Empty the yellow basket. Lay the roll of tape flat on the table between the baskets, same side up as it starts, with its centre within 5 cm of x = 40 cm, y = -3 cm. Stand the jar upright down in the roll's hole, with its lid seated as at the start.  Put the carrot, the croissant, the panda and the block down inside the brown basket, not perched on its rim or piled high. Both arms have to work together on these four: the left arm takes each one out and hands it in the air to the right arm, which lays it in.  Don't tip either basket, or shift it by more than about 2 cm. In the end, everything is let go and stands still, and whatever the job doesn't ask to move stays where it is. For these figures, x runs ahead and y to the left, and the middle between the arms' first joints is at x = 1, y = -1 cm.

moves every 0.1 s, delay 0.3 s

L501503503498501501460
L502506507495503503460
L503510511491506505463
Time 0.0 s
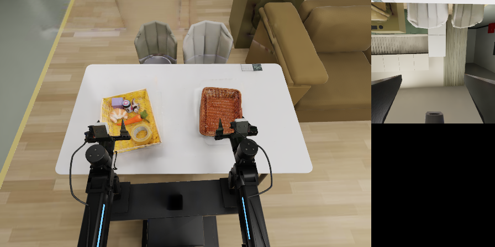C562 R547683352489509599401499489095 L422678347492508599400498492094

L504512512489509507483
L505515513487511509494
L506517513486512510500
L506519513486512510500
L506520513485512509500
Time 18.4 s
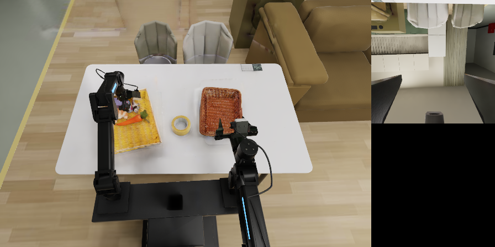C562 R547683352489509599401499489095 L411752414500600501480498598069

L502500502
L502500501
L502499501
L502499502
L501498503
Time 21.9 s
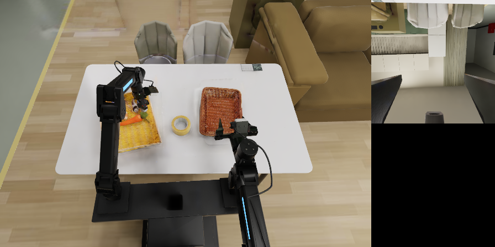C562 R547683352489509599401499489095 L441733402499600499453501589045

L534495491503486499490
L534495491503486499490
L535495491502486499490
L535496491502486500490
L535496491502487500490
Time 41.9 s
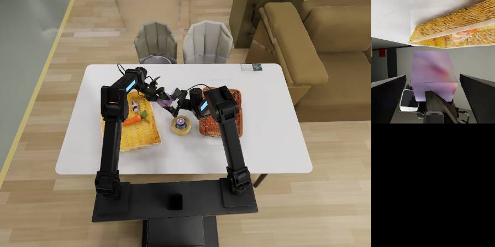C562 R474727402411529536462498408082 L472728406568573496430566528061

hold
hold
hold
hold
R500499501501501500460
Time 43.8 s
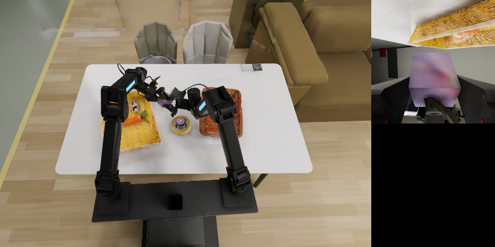C562 R472728403412530536461498408058 L472728406568573496430566528075

hold
hold
L499499500
L498498500
L490490501
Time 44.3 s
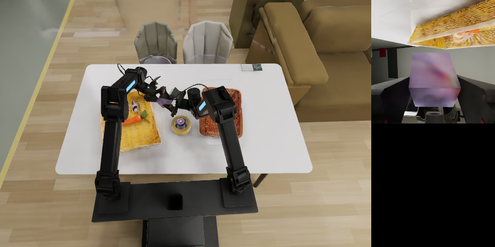C562 R472728403412530536461498408058 L472728406568573496430566528090

R501500500 L482483502
R510501502498503498490 L473480502
R518501505496506497490 L468480502
R529502508493510494490 L468486501502503503500
R534502509491513493490 L468492499503505506500
R537504509489515492490 L468503497503507510500
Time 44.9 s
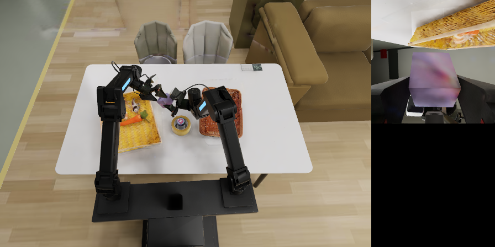C562 R474728403413531538459497409058 L465723406568573496430566527090

R537505509488515492490 L466509496503508512500
R537505509488515491490 L466512496503509512500
R537505508488514491490 L466512497504509512500
R537505508489514492490 L466513497504509512500
R537504508489515492490 L466513497504508512500
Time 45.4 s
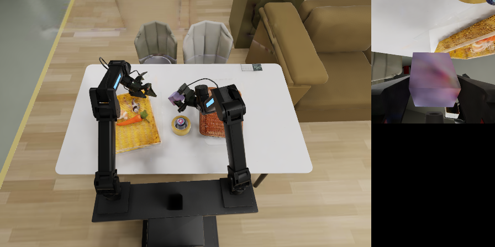C562 R489729408427548549440491420058 L451721407560580495427557538090

R537503508489515492490 L466514497504508512500
R537502508489514492490 L466513498504508513500
R538502508489514492490 L466511500505509513500
R537503508489515492490 L466511500505509512500
R537503507489515492490 L466511500505509512500
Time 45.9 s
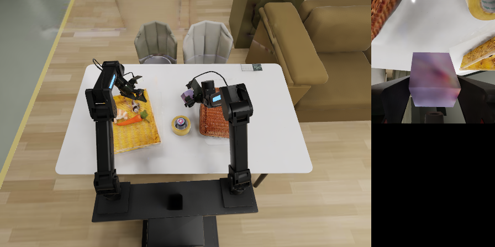C562 R506731413447566554422488438058 L436727405545589493424542550090

R537503507489515492490 L466510500505508512500
R538504506488515491490 L466508502505508512500
R538506505487515491490 L466507502505509512500
R537509504488514492490 L466508501505509512500
R537512504488514492490 L466508501505508512500
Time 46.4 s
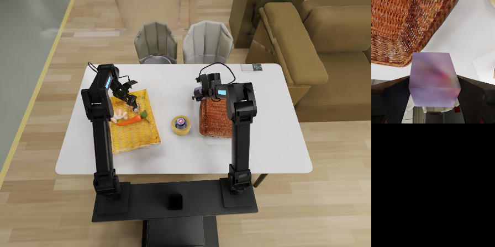C562 R523731418470580552409492460058 L422733404528596493426526563090

R532520503491511494490 L466507502506508512500
R528525502494507496490 L465508503506508512500
R520529501497504498490 L467509503505508511500
R513527502 L471509503505506510500
R506519504 L479506502504504508500
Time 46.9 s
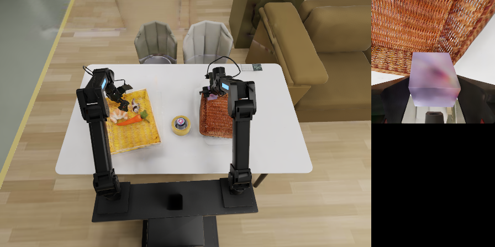C562 R538736422490590543402499480058 L408739403511599497433510574090

R503516504 L485504503503503505500
R502514504 L488503503502501503500
R501513503 L489504501
R501511503 L490506500
R501508503 L493506499
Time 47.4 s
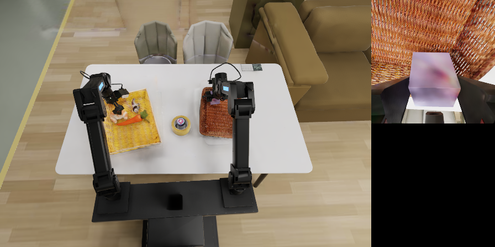C562 R543748422493591541401500483058 L399743403500600501439500579090

R501507502 L495505499
R501506503 L496505500
R501507502 L496507499
R501508502 L496507499
R501505502 L496504499
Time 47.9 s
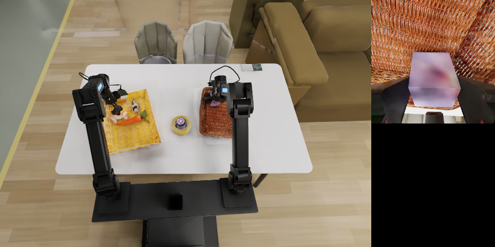C562 R543752422493591541401500483058 L397745404500600502439499579090

R500502502 L496502499
L496500500
L496500499
L496500499
L497500499
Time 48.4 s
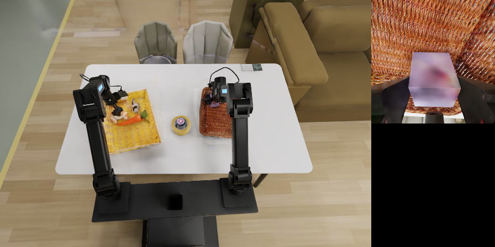C562 R543755422493591541401500483058 L396748404500600502439498579090

L498500499
hold
hold
hold
hold
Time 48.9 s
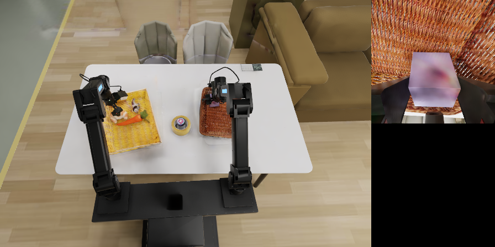C562 R543755423493591541401500483058 L396748403499600501439498579090

R500500500500500500518 L499509501
R500500500500500500518 L499518501500501501500
R500499499500500500515 L500526500
L500528499
R501488494 L501523501
R502478489 L502518502
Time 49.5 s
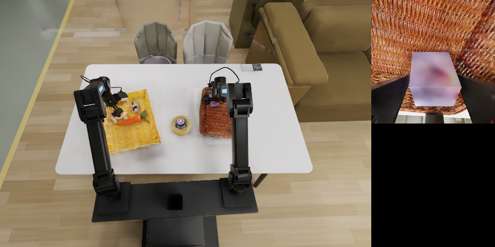C562 R543755423493591542402500483073 L395752403498600501439498579090

R502471491 L502509502
R501474494 L502504501
R500481493
R500486493
R500488494
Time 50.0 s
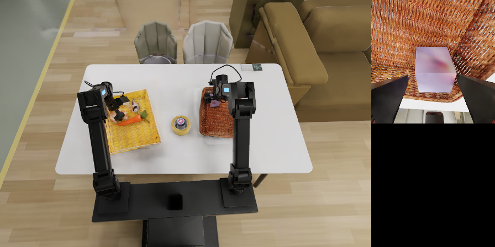C562 R544747421493590543401500483074 L395760403498600501439498579090

R500489495
R500494496
R500494497
R500493497
R500491497
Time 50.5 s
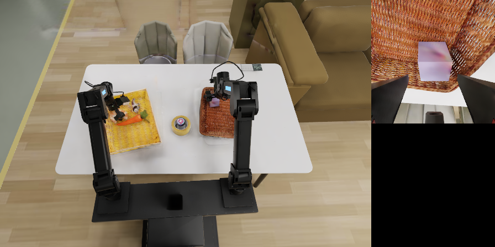C562 R544741419493590542401500483074 L395760403498600501439498579090

R500491498
R500493498
R499496498
R499497499
R500497499
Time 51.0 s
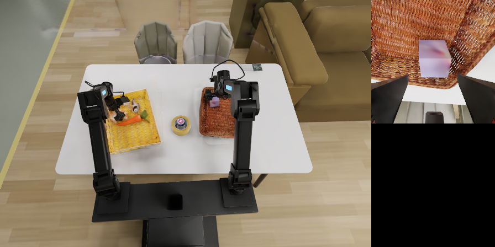C562 R544738419493591542402500483074 L395761403498600501439498580090

R500497499
R500497499
hold
hold
hold
hold
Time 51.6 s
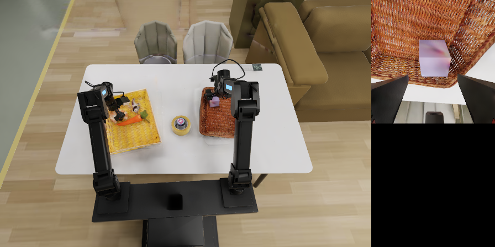C562 R544737418493591542402500483074 L395761403498600501439498580090

R494498498500499502494 L500500500500500500460
R488495495499497503494 L500500500500500500460
R480492493499495506500 L500500500500500500460
R476491491498493509500 L500500500500500500460
R475491490498492511500 L500497500500500500460
R475492489498492511500 L500494500500500500460
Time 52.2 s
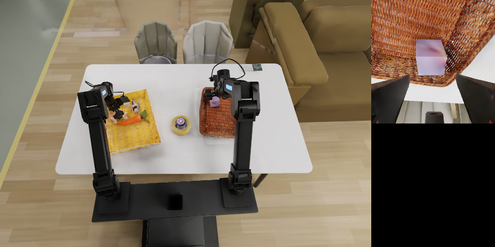C562 R542735417489591541402497481070 L395761403498600501439498580063

R476492490498493510500 L506481500
R476492490499493509500 L512468500
R483494493499494507500 L512468502
R482494493499494507500 L519474500504501497490
R480492492499493508500 L527480496506502495490
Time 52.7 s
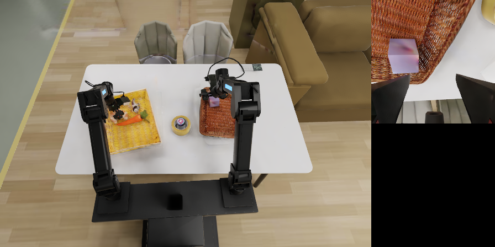C562 R531730413471588536406481471069 L397758402498600501440498580063

R484493494499495507500 L523484501506502495490
R482493492499494508500 L526484506510503494490
R479492491498493509500 L530484502512504492490
R474490490498492511500 L537482502514506490490
R473489490499491511500 L539481506516507490490
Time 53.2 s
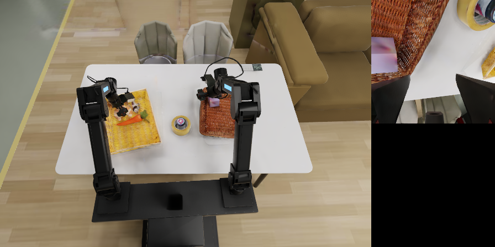C562 R524727410458585532412470463069 L407748401502600506443496582063

R475488490499492511500 L538481506516507490490
R475487490499492511500 L538482505516507490490
R474488490499491511500 L538481505516507489490
R474488490499491511500 L538480505515506489490
R474488490499491511500 L539480505515506489490
